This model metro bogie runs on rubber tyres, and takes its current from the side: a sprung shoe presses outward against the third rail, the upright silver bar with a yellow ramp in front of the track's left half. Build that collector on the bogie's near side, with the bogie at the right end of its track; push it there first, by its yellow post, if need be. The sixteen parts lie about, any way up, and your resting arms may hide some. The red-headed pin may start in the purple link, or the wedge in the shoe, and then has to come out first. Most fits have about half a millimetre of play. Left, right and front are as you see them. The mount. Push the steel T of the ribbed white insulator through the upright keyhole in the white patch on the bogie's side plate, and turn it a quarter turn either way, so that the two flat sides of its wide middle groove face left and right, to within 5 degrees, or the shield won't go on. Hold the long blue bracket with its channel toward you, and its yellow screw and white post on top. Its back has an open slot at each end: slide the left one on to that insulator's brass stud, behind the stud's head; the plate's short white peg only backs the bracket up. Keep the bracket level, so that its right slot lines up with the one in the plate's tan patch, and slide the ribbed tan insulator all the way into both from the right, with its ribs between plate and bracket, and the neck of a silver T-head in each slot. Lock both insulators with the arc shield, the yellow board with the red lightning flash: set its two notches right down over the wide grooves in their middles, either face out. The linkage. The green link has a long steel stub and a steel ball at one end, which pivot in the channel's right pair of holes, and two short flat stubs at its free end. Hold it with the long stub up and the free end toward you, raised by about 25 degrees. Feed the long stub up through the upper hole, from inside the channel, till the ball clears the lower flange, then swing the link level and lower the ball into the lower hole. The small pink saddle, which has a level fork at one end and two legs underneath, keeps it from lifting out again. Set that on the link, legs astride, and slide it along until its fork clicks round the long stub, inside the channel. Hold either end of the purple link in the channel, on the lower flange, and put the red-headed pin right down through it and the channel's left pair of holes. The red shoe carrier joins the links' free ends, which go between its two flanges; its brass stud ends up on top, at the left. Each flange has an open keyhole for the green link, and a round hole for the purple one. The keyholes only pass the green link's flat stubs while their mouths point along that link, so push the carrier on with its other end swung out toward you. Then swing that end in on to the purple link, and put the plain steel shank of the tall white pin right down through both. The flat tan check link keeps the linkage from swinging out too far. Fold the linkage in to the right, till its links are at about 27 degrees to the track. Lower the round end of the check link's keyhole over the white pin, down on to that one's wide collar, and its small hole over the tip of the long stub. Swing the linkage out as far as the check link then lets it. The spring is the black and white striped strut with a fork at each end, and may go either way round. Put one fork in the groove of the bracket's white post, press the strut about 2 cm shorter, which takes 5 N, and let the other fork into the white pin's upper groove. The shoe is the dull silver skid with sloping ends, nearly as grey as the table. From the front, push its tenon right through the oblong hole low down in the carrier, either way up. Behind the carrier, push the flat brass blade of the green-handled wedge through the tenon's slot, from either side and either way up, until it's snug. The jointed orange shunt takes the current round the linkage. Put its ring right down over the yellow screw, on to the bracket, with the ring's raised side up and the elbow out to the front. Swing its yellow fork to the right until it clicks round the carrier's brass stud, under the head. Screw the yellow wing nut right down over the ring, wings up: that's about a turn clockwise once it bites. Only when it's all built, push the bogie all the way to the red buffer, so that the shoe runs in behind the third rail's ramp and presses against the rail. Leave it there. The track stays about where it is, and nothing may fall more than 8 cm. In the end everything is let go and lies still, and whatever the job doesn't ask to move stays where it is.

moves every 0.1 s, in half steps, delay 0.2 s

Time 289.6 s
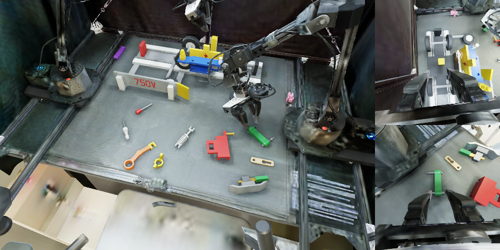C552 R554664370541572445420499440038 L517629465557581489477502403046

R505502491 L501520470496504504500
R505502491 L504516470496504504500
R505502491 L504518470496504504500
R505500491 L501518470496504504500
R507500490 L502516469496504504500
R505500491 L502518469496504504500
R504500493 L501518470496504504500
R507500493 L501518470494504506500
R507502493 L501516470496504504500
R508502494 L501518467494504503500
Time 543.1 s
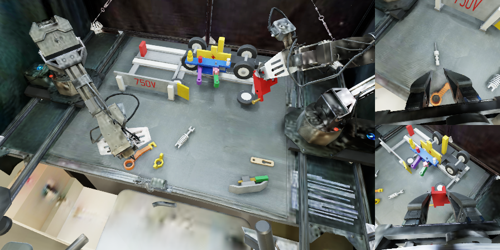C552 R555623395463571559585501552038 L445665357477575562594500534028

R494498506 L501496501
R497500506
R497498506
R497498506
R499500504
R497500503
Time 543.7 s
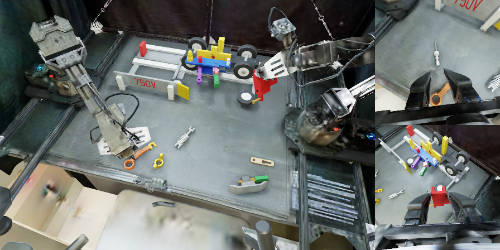C552 R555623395463571560585501552038 L445664357477575562594500535028

R497498506
R497500503
R497500503
R496498504
R497500503
R499500504 L496512510
R499498504 L495522523497498500500
R497500503 L493520521
R497500503 L493520519
R497500503 L493520516499498499500
R499498504 L493520516
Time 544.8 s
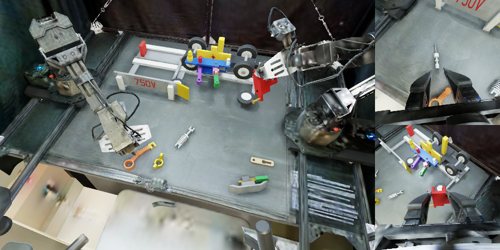C552 R555623395463571560585501552038 L444667360476576561593501536028

R497500503 L495518511
L496514513
L495516511
L495514511
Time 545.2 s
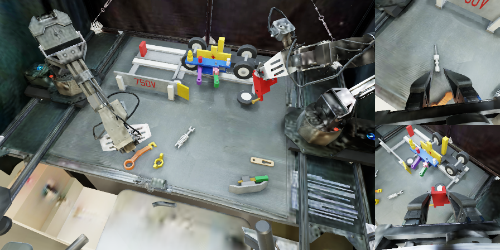C552 R555623395463571560585500552038 L443670362476576560593500537028

L497512509
L497506503
L499502499499502499500
L499502499
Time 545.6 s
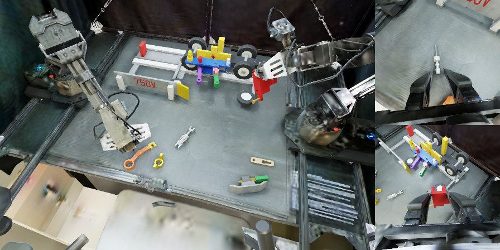C552 R555623396463570561585500552038 L443671363476577560593500537028

L497504500
L496504502
L497504500
L497502500
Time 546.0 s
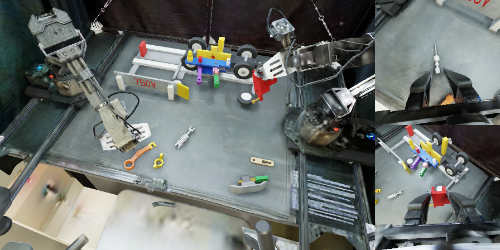C552 R555623396463570561585499552038 L443671363477577559593500537028

L497504500
L497504500
L497502500
L497504500
L497504500
L497502500
L497502500
L497504500
L497504500501500501472
L497504500501500501472
L496504502501502501486
L497504500501502501491
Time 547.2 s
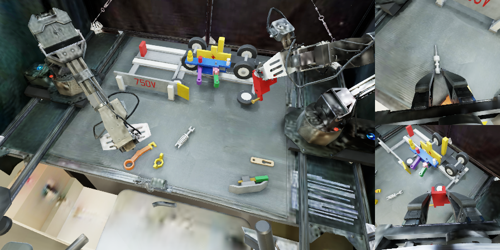C552 R555623396463570561585499552038 L443671363476577559593500537010

L497504500501500501491
L496504502501500501491
L497504500
hold
L499504501
L497504500
L499504501
L499504501
hold
L499504501
L499504501
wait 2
L499504501
hold
R494496500508488488490 L500482497
R489494503518478476490 L503460494501500499491
R489500506526470464490 L505420491
R489506506530466460490 L505390491
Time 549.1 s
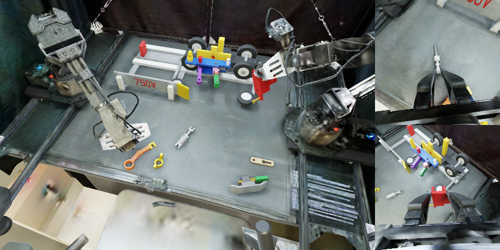C552 R554622396465570562580488559038 L442668363475576560593501537010

R492510506531466455490 L519390515497510494491
R493510507531466455490 L531402537496520493491
R494508506530466454490 L561434569494536486491
R493508504529466455490 L583458598495546479491
